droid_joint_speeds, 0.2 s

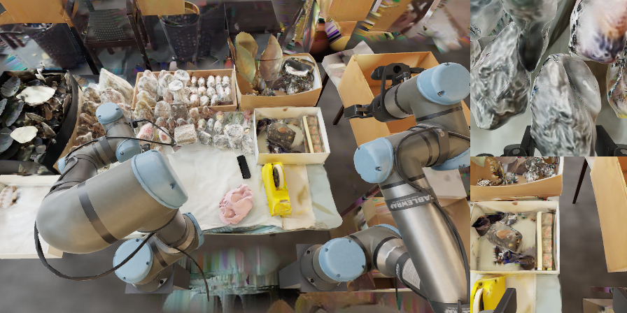R joints -72 -54 -112 -79 82 14, 371 -366 407, 46 -1 -89, 2 -100 2, 88. L joints -58 -89 -131 -52 91 18, 396 398 67, -1 0 -100, 23 -97 0, 57. Camera -108 22 1032, 48 -2 -88, -1 -100 1

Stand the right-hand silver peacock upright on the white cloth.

[0.00, 0.00, 0.00, 0.00, 0.00, 0.00, 0.00, -0.01, 0.14, 0.05, -0.19, 0.00, -0.01, 0.81]
